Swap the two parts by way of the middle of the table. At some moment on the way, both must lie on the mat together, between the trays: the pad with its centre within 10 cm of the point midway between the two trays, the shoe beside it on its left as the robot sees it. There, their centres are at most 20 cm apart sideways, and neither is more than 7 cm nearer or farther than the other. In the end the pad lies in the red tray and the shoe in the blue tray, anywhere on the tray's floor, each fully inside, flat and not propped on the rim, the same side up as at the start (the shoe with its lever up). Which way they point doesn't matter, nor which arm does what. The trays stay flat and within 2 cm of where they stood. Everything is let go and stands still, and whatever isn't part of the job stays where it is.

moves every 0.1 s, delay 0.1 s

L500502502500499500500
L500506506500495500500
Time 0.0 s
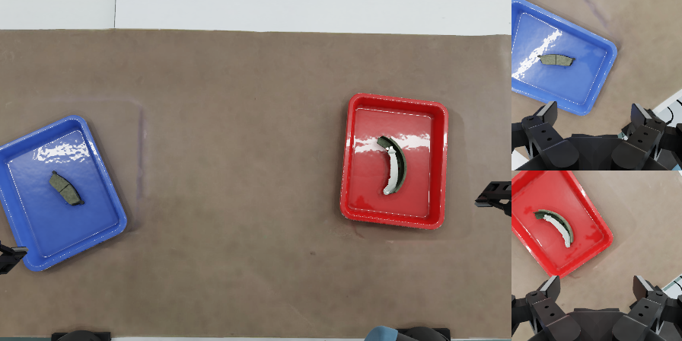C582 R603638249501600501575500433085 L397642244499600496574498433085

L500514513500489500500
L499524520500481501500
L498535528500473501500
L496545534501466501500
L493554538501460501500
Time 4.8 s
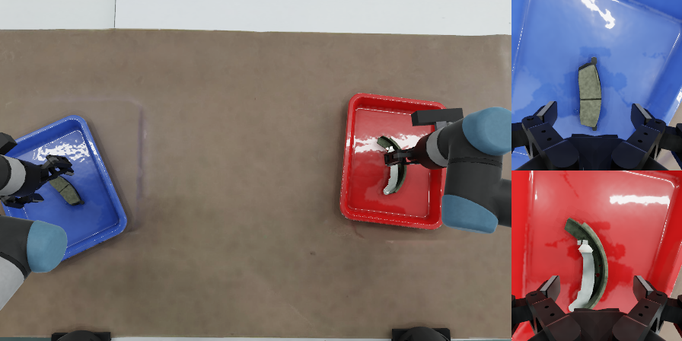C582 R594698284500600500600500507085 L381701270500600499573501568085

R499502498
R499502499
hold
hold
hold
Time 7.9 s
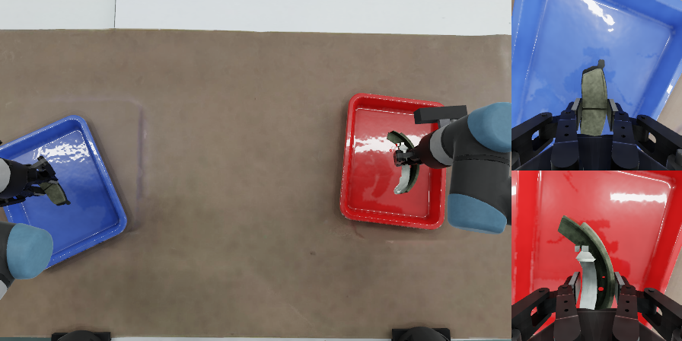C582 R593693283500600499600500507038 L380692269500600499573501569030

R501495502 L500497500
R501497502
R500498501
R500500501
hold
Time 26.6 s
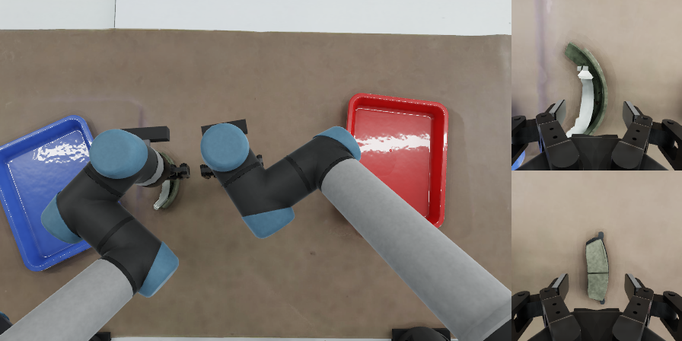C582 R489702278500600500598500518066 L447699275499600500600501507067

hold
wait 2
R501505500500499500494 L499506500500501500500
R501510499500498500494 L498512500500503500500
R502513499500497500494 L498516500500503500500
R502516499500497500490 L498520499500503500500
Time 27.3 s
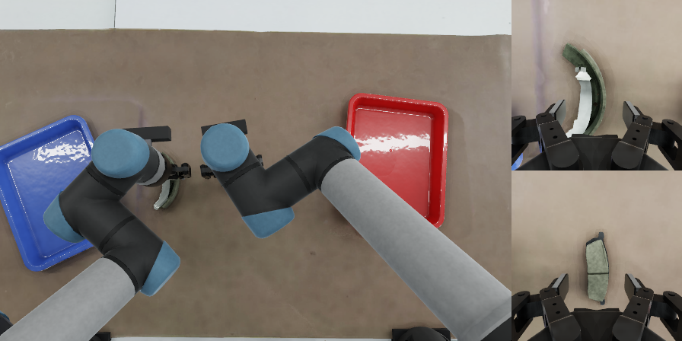C582 R489702278500600500598500518066 L448700275499600500600501507067

R502518499 L497522499
R502518499 L497522499500502500500
R502519499 L497521499
R502519499 L497520499
R502516499499499499460 L497516499500501500460
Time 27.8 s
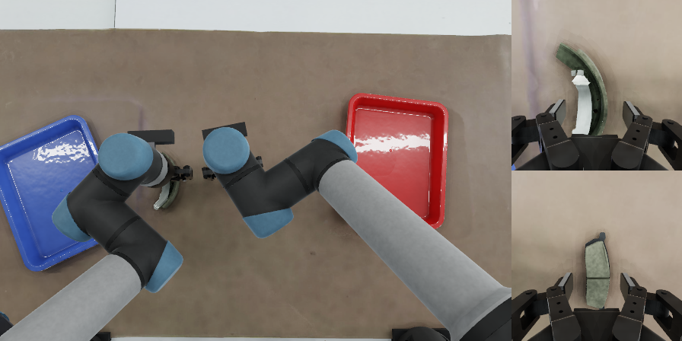C582 R489707278500600500598500520056 L448706275499600500600501504067

R502512500499499499460 L497512499500500500460
R502508500499499499460 L498508499500500500460
R502504500 L498504499
R501501500500500500460 L498502499500500500460
R501499501500500500471 L498500499500500500461
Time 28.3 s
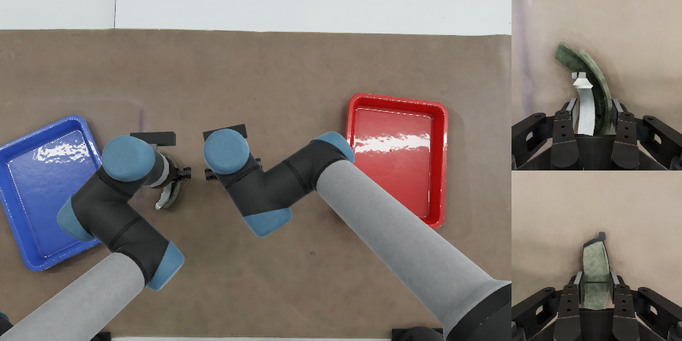C582 R489711278500600500598500521029 L448709275500600500600500503039

R501489500500500500471 L497488498499500500463
R501480500500500500471 L497479498499500500463
R501455501 L497455498500500500463
R500433501 L498434499
R500440502 L498441500
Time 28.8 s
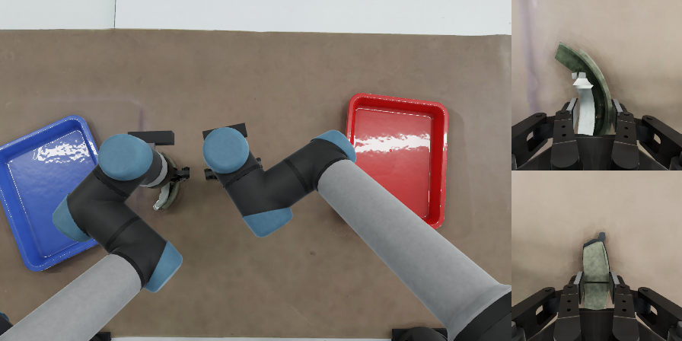C582 R489707277501600499598499521029 L448705275499600500600501503038

R500453502 L499454500
R500470501 L499471500
R500482501 L499484500
R500491501 L499491501
R500497501 L499494501
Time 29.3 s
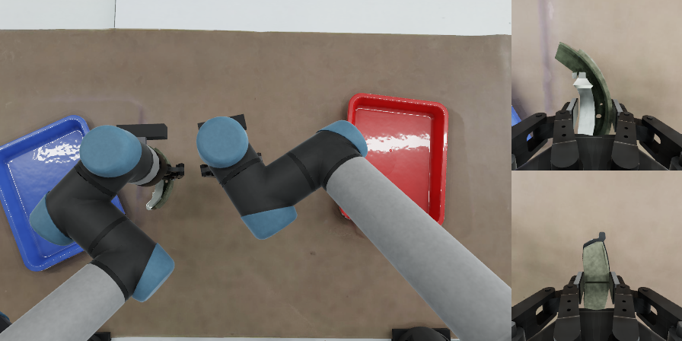C582 R489693278501600499598499521029 L447693275499600500600501503038

R500502501 L499496501
R500504501 L499498501
R500505501
R501505501
R501505500
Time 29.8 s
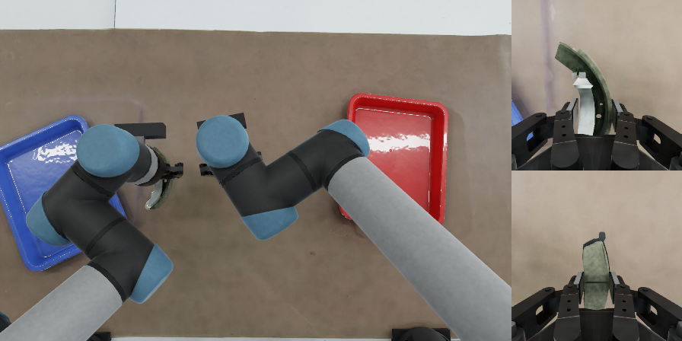C582 R489692278500600500598500521029 L447691275500600500600500503038

R501505499
R501505499
R501503499
R501502499
hold
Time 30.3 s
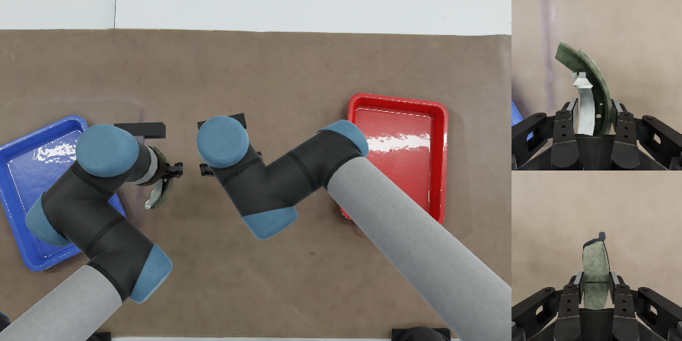C582 R489693278500600500598500521029 L447691275500600501600500503038

hold
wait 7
L491500501500499500490
L467502506500495500490
L432505509500489500490
L395507510500483500490
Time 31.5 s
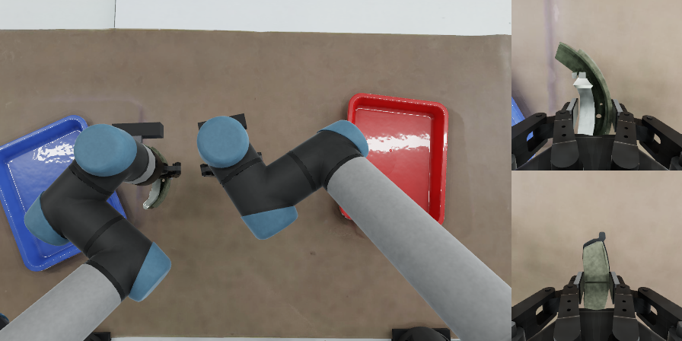C582 R489694278501600499598500521029 L444692275499600500600501505038

L365508505500477500490
L388506502500481500490
L380507492500479500490
L381507483501479500490
L386507477501480500490
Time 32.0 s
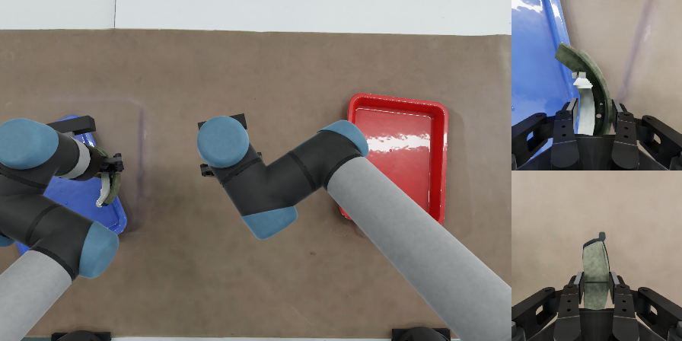C582 R489694278501600499598500521029 L414695277499600499598501522038

L405505478501483500490
L435503483501488500490
L461500489501493500490
L480499494501496500490
L490498498
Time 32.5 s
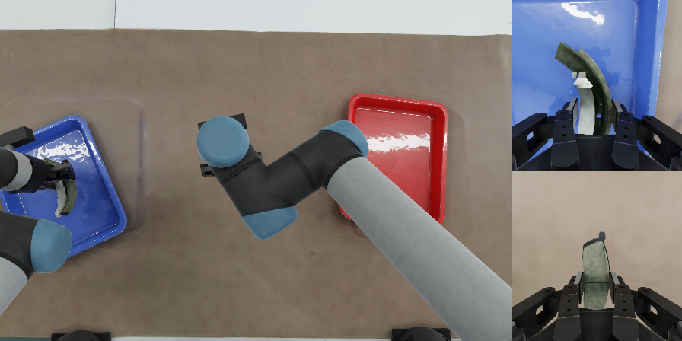C582 R489693278501600500598500521029 L385697272499600499592501539038

L496497500
L498497500
L499497501
L500498501
hold
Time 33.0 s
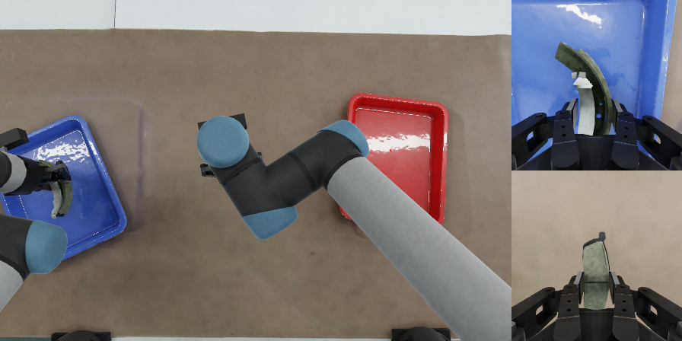C582 R489693278501600500598500521029 L383697271499600500591501540038

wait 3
R511500506500501500490
R541501520500504500490
R585502536500508500490
R634505547500513500490
R618505539500511500490
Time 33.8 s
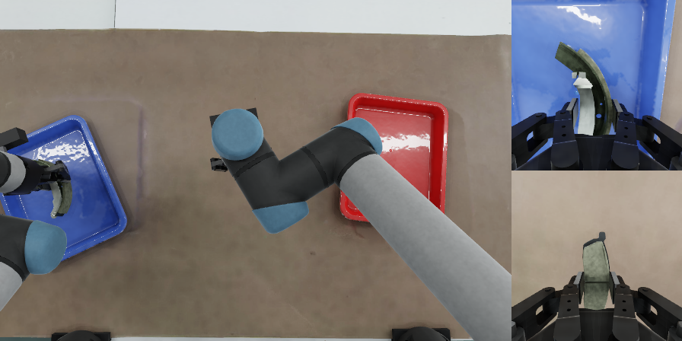C582 R498693282500600500598500518029 L383697271499600500591501540038

R648507536500514500490
R612505523500511500490
R638507516500513500490
R605506508500510500490
R628508499500513500490
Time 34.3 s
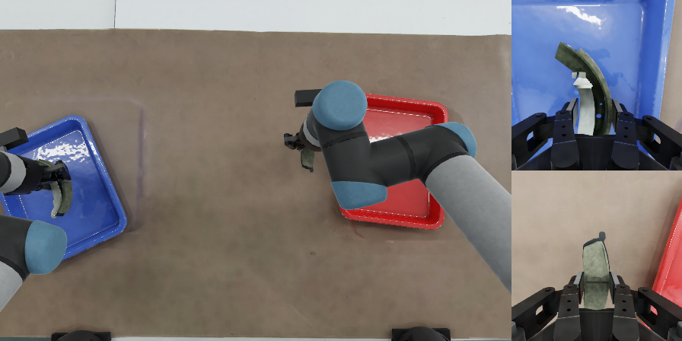C582 R533694292500600500600500506029 L383697271499600500591501540038

R636510489500514500490
R610509488500511500490
R603509482500511500490
R579508482499509500490
R555506485499506500490
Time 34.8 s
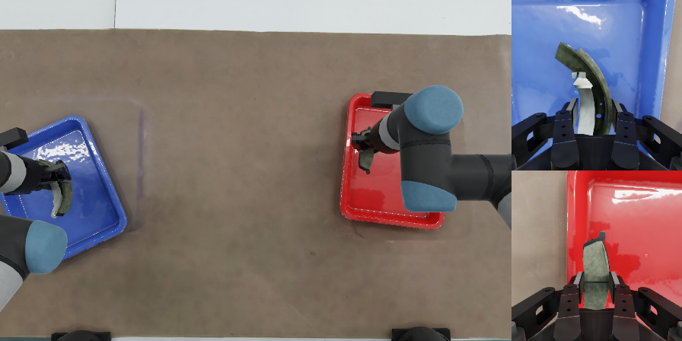C582 R573697291500600500600500492029 L383697272499600500591501540038

R534504489499504500490
R518503493
R509502496
R504502497
R502502498
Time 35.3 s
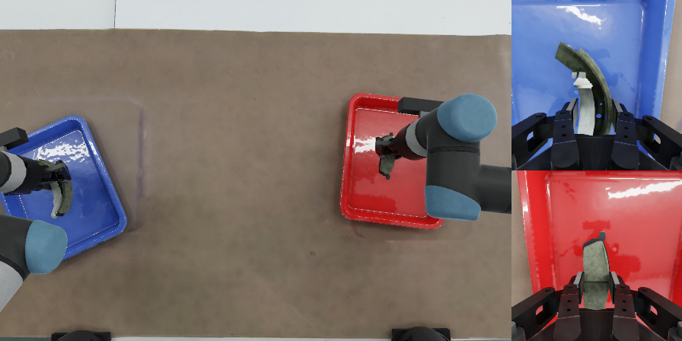C582 R584697288500600500599500488029 L383697272499600500591501540038

R501502498
R500501499
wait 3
R499506500 L500506500
R499512500 L500512500
R499518500 L500518499
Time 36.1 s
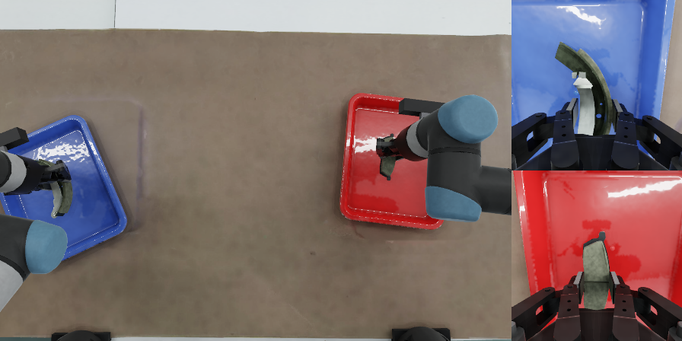C582 R584698288500600500599500488029 L383697272499600500591501540038

R499522500 L500522499
R499525500 L500524499
R499526500 L500525499
R499522500 L500521499
R499519499 L499518498
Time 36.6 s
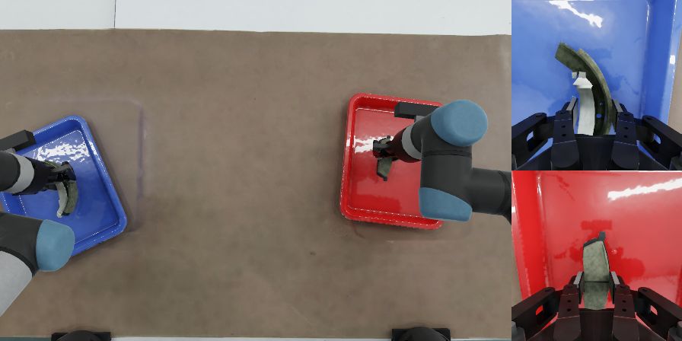C582 R584703288500600500599500488029 L384702272499600500591501540038

R499517499 L499516498
R499514499500500500540 L499513498499500500533
R499512499500500500540 L500511498500500500533
R499509499500500500540 L500508499500500500533
R499506499500500500540 L500506499500500500533
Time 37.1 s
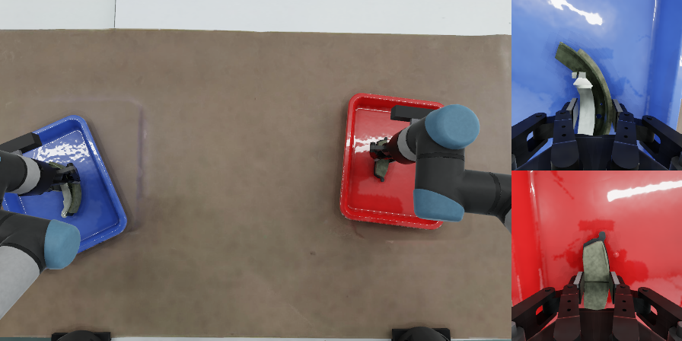C582 R584708288500600500599500488032 L384707272499600500591501540041

R499496499499500500534 L499495499500500500526
R499486499499500500519 L499485498499500500512
R499461499499500500505 L499460498
R499438501 L500438499
R499419501 L500420499
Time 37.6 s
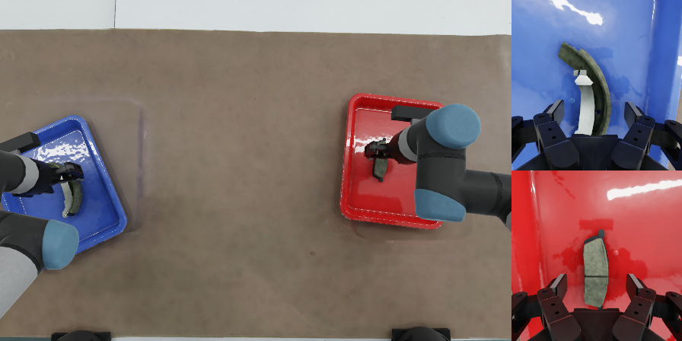C582 R584705287500600499599500488069 L384704272499600499591501540070

R499407501 L499408499
R499425501 L499426499
R499447500 L499448498
R499468500 L499469498
R499483501 L499484499
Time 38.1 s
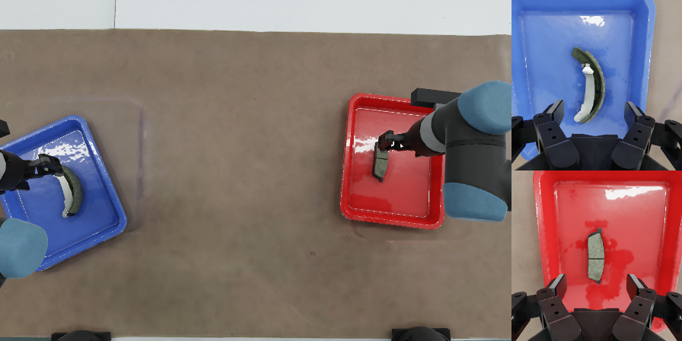C582 R584684288500600499599499488070 L384683272499600499591501540070

R499490501 L499492499
R499494501 L499496500
R499496501 L499498500
R499498501 L500499500
hold
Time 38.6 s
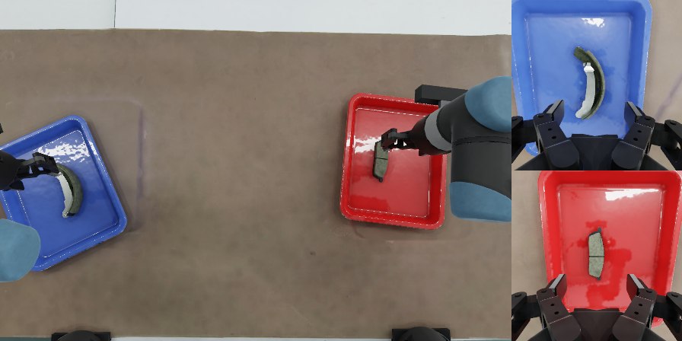C582 R584681288500600499599499488070 L383680271499600499591501540070

hold
hold
hold
hold
hold
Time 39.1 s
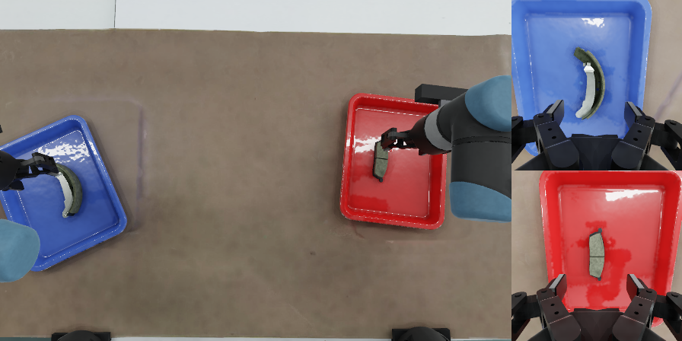C582 R584680288500600500599499488070 L383679271499600499591501540070

hold
hold
hold
hold
hold
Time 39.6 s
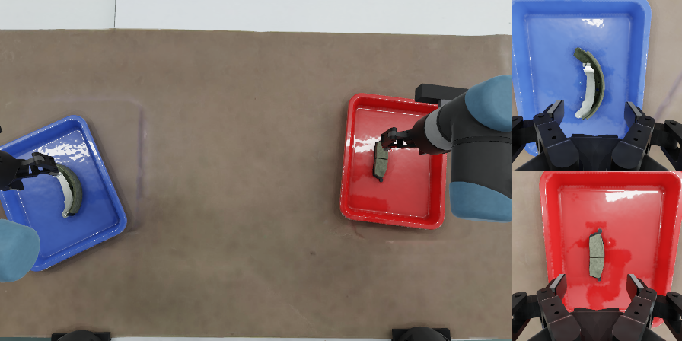C582 R584680288501600500599499488070 L383679272499600500591501540070

hold
hold
hold
hold
hold
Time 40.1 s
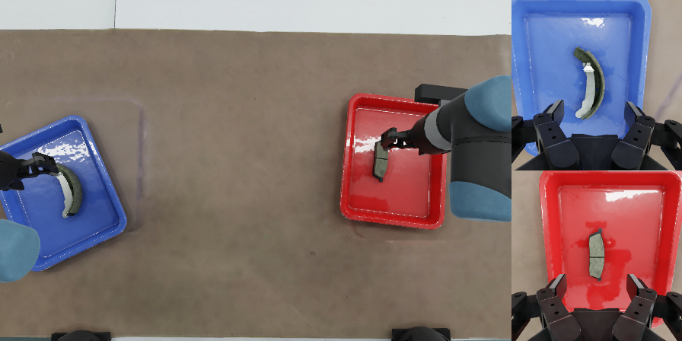C582 R584681288500600500599499488070 L383679272499600499591501540070

done
